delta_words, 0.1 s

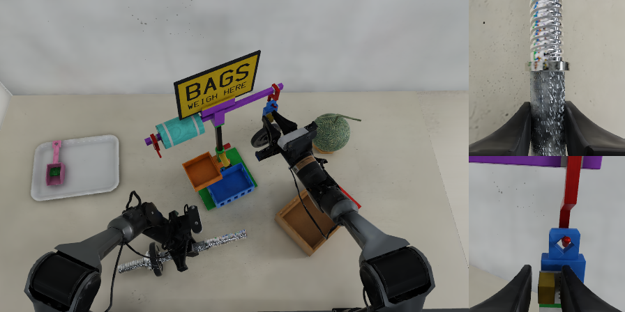R 91 758 462, -50 -1 87, 87 0 50, 23. L -113 992 195, 43 89 -14, 24 -26 -93, 25. Camera 1046, 0 90 43, 100 0 0

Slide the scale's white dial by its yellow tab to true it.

R right 1 down 3 tipaway 0 open 15 L right 0 tipaway 0 close 25
